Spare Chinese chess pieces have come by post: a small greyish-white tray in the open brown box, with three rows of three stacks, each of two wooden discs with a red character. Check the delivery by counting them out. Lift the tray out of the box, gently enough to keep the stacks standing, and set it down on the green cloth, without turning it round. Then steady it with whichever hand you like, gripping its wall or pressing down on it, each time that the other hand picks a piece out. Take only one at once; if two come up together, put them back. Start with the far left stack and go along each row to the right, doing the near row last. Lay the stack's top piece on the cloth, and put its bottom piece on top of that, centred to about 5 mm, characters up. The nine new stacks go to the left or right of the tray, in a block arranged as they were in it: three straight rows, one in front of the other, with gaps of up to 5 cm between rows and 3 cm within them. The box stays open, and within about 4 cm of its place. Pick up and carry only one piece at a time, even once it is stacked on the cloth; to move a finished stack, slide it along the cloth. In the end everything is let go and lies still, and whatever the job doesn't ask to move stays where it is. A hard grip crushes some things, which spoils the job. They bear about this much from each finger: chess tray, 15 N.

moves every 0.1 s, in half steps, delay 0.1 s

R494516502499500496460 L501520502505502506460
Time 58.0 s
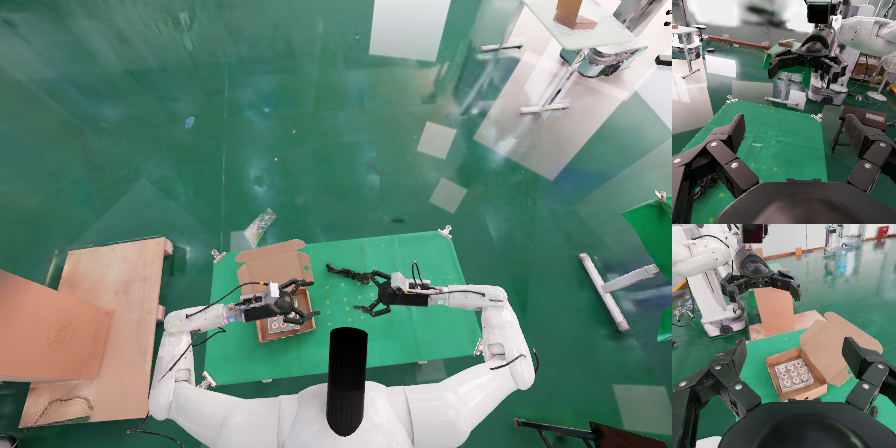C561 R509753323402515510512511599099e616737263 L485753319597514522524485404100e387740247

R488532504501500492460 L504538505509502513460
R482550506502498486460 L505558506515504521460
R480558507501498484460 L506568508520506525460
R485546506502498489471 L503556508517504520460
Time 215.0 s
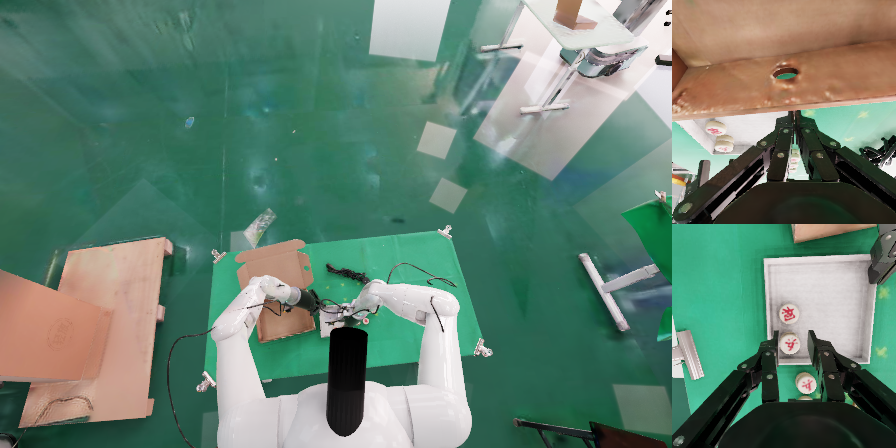C561 R499850313473596495492503600032e574735303 L482857336545589504491500600002e419740288

R473514493503498500500
R485522496
R492520496
R494516499
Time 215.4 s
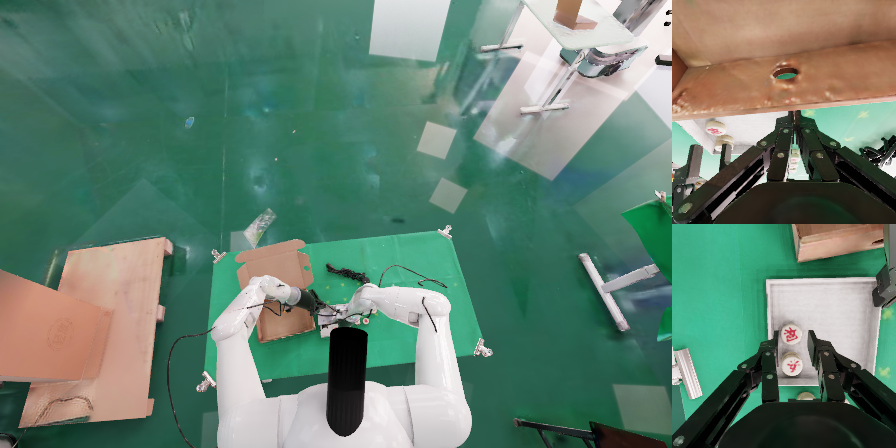C561 R495852312473596496492502600032e570737303 L482857336545589504491500600002e419740288

R498516501
R502516499
R500510500
R500510500
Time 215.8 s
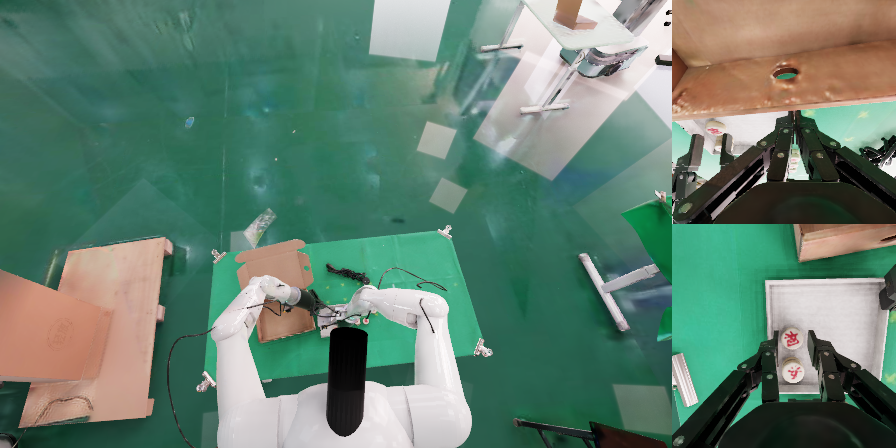C561 R494856312473596496491502600032e569739302 L482857336545589504491500600002e419740288

R501512502
R500514500
R500508500
R500504500
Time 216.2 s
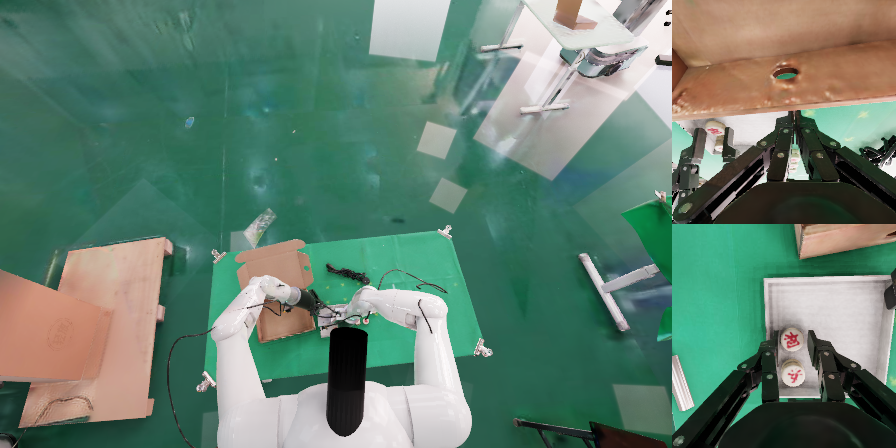C561 R494858312473596496492502600032e568740301 L482857336545589504491500600002e419740288

hold
hold
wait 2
R501500502500500500489
R501500502500500500489
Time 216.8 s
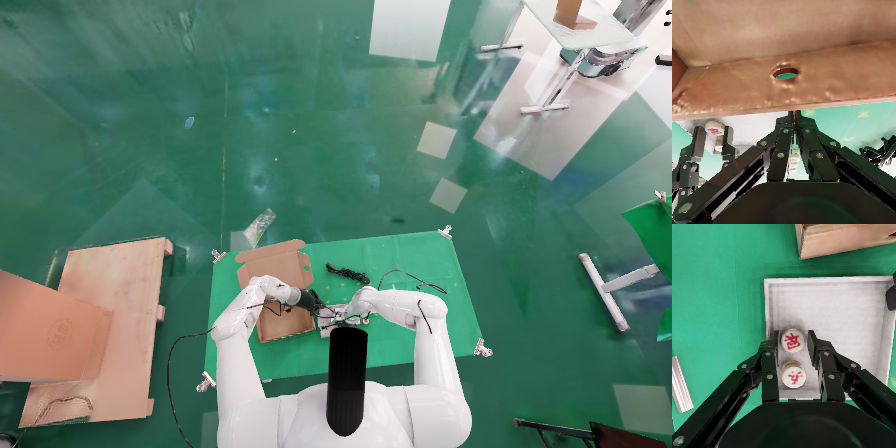C561 R494858312473596496491502600029e568740301 L482857336545589504491500600002e419740288

R500500500500502500492
hold
hold
hold
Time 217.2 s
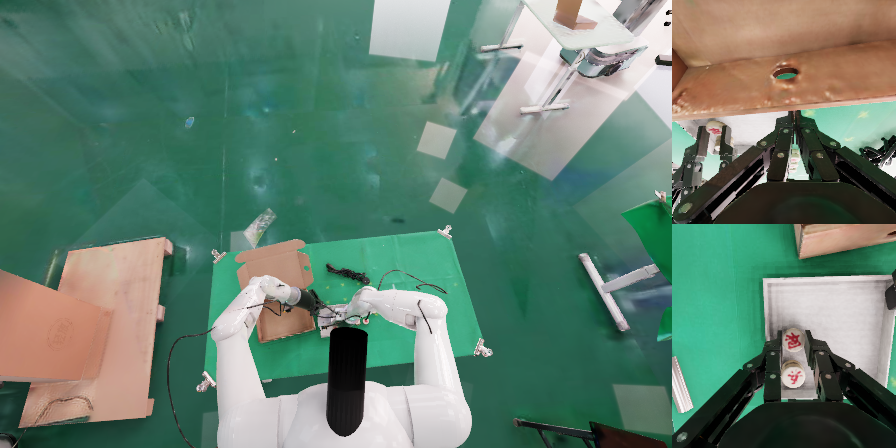C561 R494858312473596496492502600024e568740301 L482857336545589504491500600002e419740288

R500492500500500500507
R500486500
R501472502
R502464506
R507464510
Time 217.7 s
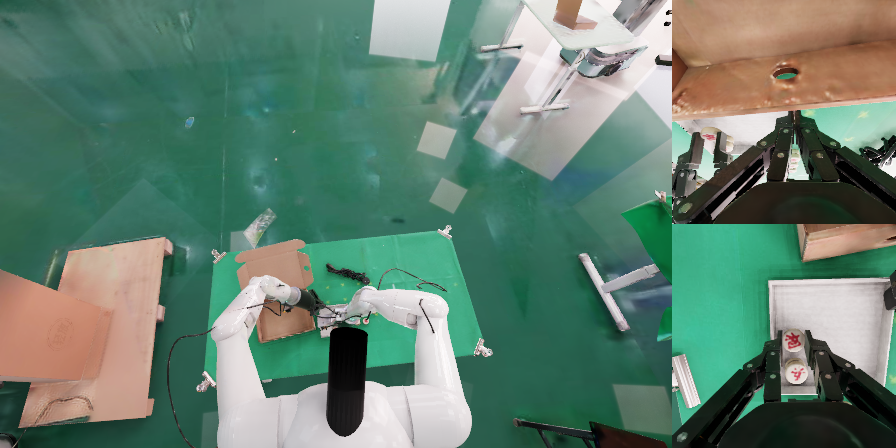C561 R494854311472596496492502600024e569738302 L482857336545589504491500600002e419740288

R515468511
R513482508
R506492505
R502498503
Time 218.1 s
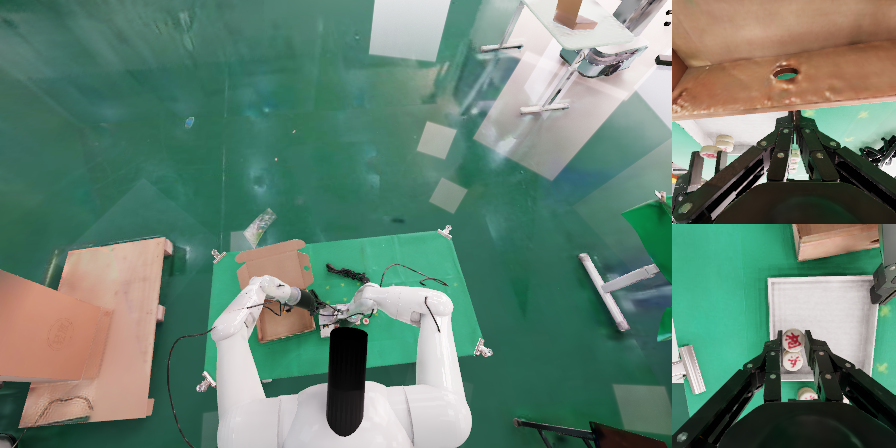C561 R496850312472596496492502600024e571736303 L482857336545589504491500600002e419740288

R502498503
R501498504
R501498504
hold
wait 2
